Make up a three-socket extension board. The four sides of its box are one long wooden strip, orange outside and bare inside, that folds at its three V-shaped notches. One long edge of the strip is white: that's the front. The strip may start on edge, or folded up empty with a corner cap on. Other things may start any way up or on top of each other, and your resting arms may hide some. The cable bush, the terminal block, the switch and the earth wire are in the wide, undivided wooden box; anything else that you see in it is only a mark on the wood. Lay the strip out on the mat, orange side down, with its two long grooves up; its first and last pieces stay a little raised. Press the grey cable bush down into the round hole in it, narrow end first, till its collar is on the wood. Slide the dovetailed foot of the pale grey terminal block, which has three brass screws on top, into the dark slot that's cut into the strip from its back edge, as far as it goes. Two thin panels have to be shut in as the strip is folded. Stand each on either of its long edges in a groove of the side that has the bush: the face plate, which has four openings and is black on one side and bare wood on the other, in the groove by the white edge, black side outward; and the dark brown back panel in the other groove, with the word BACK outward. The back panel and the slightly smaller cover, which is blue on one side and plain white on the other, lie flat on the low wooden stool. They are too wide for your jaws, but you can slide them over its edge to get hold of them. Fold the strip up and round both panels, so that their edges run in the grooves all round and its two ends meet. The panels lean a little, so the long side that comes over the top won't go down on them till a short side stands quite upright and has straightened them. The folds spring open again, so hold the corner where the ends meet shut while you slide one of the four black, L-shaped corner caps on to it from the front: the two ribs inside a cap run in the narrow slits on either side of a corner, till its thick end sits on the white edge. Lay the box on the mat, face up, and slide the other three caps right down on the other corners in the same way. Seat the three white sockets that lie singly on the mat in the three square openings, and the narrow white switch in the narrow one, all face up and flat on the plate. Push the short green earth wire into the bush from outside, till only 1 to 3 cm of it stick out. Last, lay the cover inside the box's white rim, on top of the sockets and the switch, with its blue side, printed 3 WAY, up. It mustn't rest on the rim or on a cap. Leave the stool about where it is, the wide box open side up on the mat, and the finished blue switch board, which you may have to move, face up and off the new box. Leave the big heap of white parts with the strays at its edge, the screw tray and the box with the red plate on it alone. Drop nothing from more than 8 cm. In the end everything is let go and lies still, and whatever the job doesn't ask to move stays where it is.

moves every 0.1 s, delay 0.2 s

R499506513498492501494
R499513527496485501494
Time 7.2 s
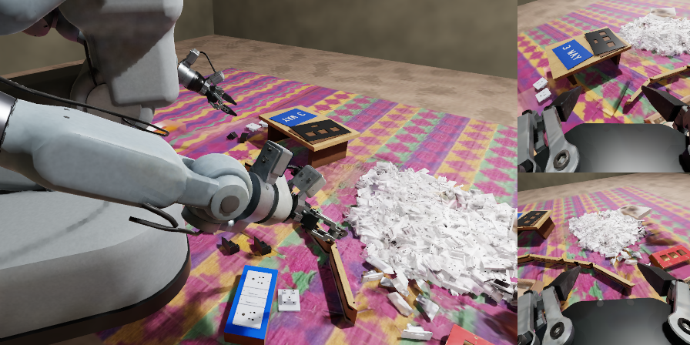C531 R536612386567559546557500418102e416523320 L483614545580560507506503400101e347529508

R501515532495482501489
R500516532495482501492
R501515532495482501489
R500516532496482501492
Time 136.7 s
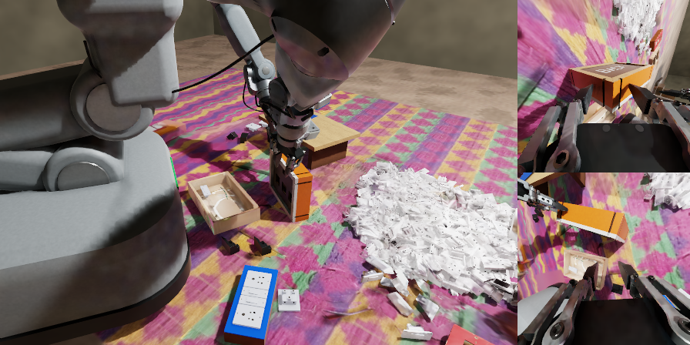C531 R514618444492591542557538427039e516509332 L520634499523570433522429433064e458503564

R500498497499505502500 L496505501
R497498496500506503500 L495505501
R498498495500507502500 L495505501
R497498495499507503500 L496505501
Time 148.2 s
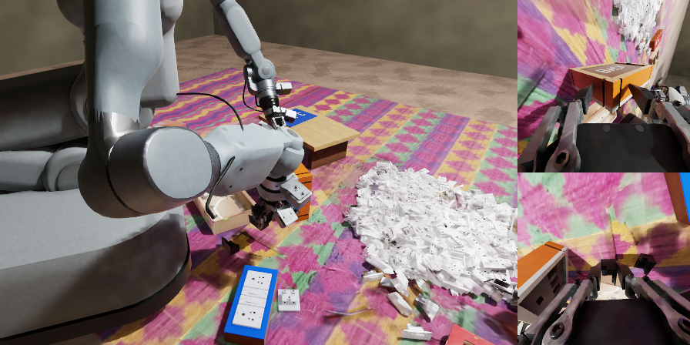C531 R503651435490591539430522432028e466551333 L520634499523570433522429433064e458503564

R497489524507484491490 L495505501
R498489523506485491490 L495505501
R498490523507485491490 L496505501
R498491522507485491490 L495505501
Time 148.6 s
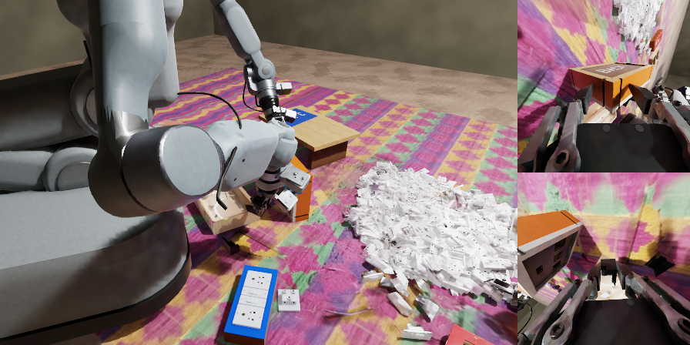C531 R502647444492588546451537421028e468551333 L520634499523570433522429433064e458503564

R498491519506485490490 L495505501
R498491518507485489490 L495505501
R497492518507486490490 L495505501
R497493516506486490490e502500501 L496505501
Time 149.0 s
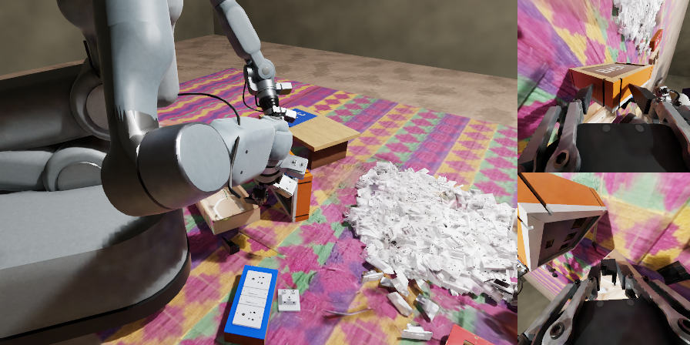C531 R501644453494585553477551417028e471551334 L520634499523570433522429433064e458503564

R498493515506486489490 L496505501
R497493515507486489490 L495505501
R497494513506486489490 L495505501
R498495510506487489490 L495505501
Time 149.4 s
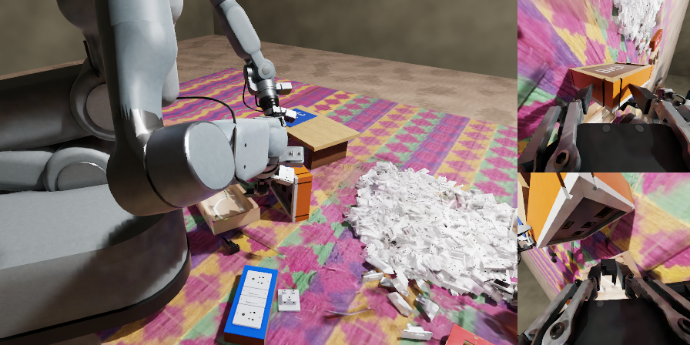C531 R501641458496581559500559419028e473551334 L520634499523570433522429433064e458503564

R498495510506486489490 L495505501
R498497509505486489490 L495505501
R499496509506487488490 L495505501
R498496509506488488490e514493498 L495505501
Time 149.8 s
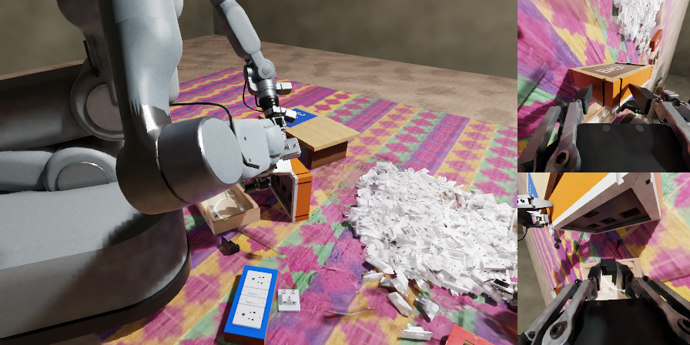C531 R500639464497576565530563428028e477549334 L520634499523570433522429433064e458503564

R498497508505488488490e515493499 L495505501
R499496509505487487490 L495505501
R498497508506488487490 L495505501
R499498504504493493490 L495505501
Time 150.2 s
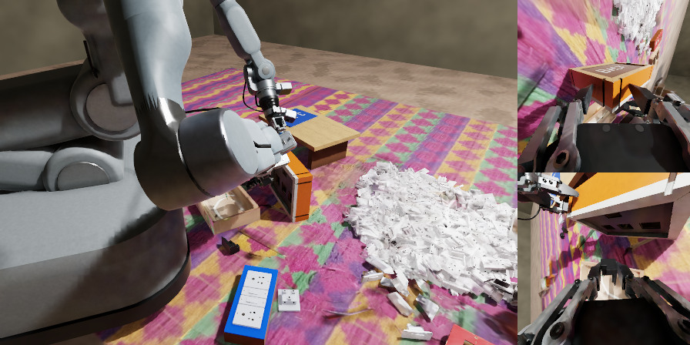C531 R500638467498571570552561440028e481548334 L520634499523570433522429433064e458503564

R499499502502494494490 L495505501
R500497505504492491490 L496505501
R498497506504493492490 L495505501
R499499504503493491490 L495505501
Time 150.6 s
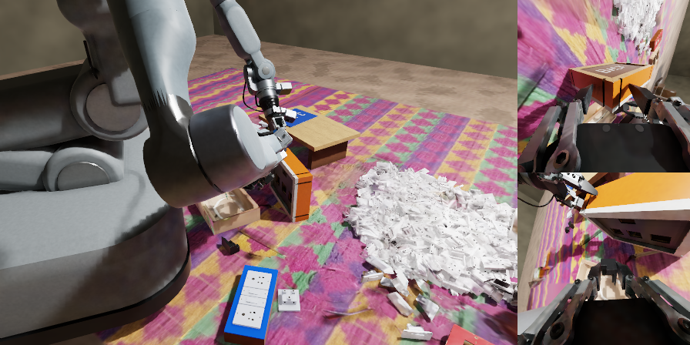C531 R500637470499567574567556451028e483547334 L520634499523570433522429433064e458503564

R499497506504491490490 L496505501
R499498505504493492490 L495505501
R500500501502497496490 L495505501
L496505501
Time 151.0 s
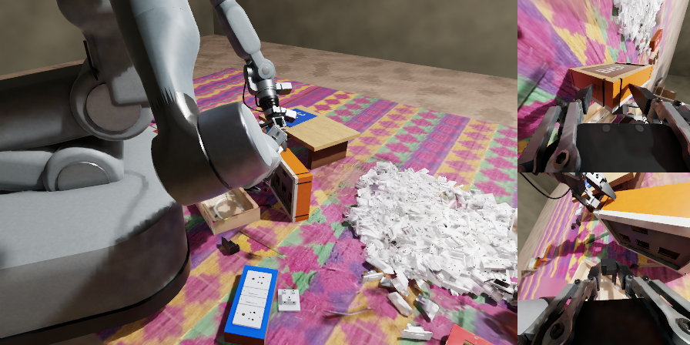C531 R499636472499563578579548462028e485546334 L520634499523570433522429433064e458503564

L495505501
L495505501
L495505501
L495505501
L495505501
L496505501
L495505501
L495505501
L495505501
L495505501
L495505501
R500498504502496494490 L495505501
R500497507505491488490 L496505501
R498498508505490486490 L495505501
